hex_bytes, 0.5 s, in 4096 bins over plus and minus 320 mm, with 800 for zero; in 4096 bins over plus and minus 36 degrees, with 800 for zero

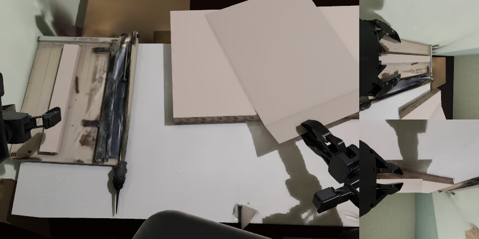R 335 757 261, -42 42 80, -17 -90 39, 2. L -355 704 296, 4 77 64, 100 0 -6, 72. Camera 838, 0 94 35, 100 0 0

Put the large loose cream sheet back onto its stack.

7F775B82F7EE7F8803A908008008008008008001F5
